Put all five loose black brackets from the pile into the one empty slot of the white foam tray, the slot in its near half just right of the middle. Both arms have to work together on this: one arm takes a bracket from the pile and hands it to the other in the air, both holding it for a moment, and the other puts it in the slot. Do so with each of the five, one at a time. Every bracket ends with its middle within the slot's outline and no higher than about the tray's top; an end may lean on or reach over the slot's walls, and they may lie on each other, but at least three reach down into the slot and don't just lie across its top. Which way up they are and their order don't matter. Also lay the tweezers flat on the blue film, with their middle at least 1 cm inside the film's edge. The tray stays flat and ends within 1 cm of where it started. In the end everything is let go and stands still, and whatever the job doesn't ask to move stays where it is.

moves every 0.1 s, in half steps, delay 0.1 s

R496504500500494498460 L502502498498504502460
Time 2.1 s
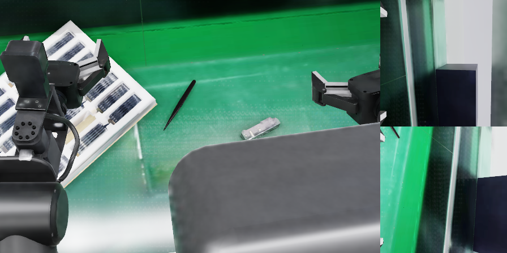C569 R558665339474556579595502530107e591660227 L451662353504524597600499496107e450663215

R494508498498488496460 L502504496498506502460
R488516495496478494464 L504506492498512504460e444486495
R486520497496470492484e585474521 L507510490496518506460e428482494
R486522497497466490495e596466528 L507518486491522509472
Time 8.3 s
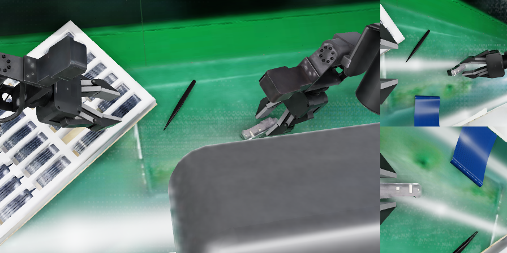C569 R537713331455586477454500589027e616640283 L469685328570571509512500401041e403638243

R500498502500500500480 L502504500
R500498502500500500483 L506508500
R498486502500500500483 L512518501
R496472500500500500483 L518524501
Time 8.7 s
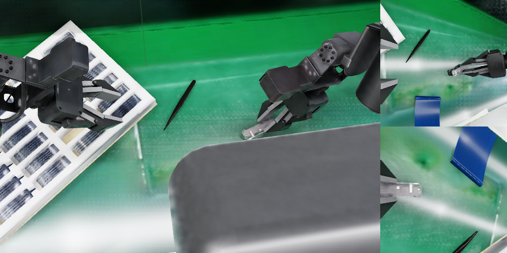C569 R537713331455586477454501589018e617639283 L470686328569571509513500401041e404638243

R480454501500508504490 L524524501
R464446502500514506490 L526522502
R468460500500510506490 L518516501
R456474497498510506490 L518514501
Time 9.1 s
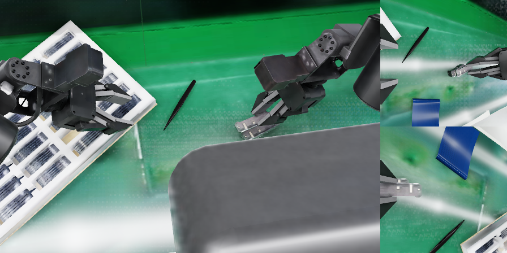C569 R533704332452585479460500592018e617639283 L474691329569571509512500401041e406641244

R440482498498516508490 L520514503
R440482494500512508490 L520514501
R442490494498514508490 L520514501
R432494498497516510490 L522514501
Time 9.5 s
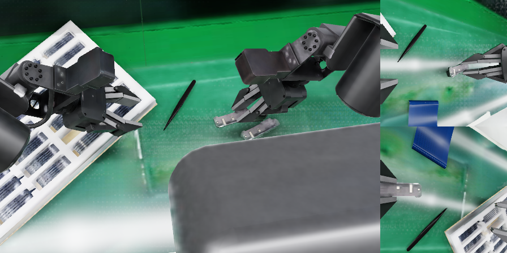C569 R522700332446583483469499595018e613642283 L477694329569571509512501401041e408643245

R450496495498510508490 L516508501
R454498495498510506490 L516508501
R446502499498514506490 L518510503
R436500492498514508490 L522512501
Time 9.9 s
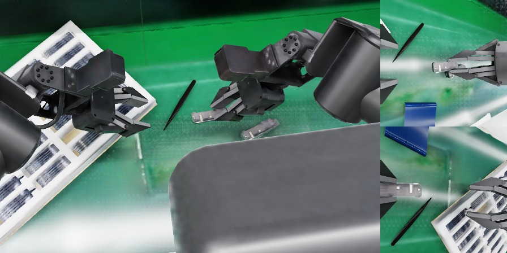C569 R512700332441580488479499598018e607647283 L481696329569571509512501401041e410645246

R446502495498512506490 L520510501
R468502496498508504490 L512506501
R474502496498506504490 L510504501
R476504499500506502490 L510504503
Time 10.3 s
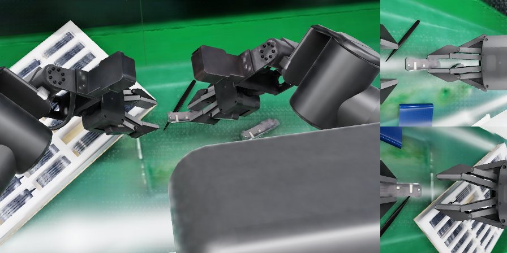C569 R502700331437577491486500599018e600650282 L484697330570571509512500401041e412646247

R472502496500504502490 L512504501
R478502495 L508504500
R482502497 L508504500
R484500499 L508504502
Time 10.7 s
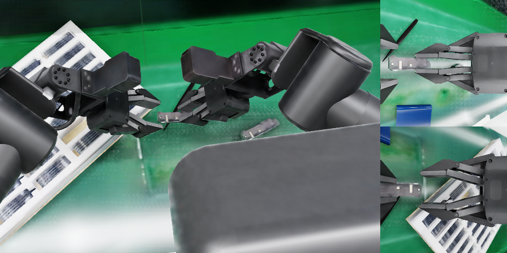C569 R498700331436576492488500599018e597652282 L486698330570571509512500401041e413647247

R488500499 L506502500
R488500499 L506502500
R486500499 L506502500
R490500499 L506502500
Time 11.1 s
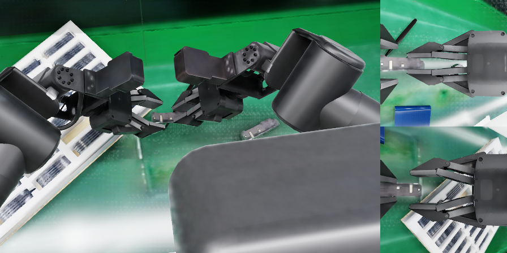C569 R495700330436576492488500599018e595652282 L487698330570571509512500401041e414647248

R496502500
hold
hold
hold
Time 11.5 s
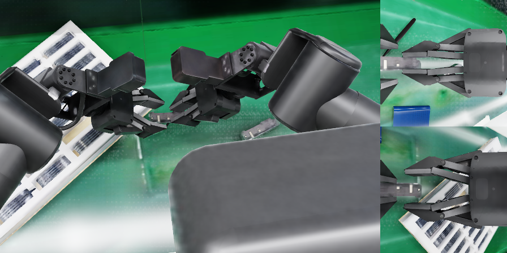C569 R494700330436576492488500599018e594652283 L487698330570571509512500401041e414648248

hold
L500496502500502498460
L500494504500502500460
L500496502500500500471
L500496500500500500482
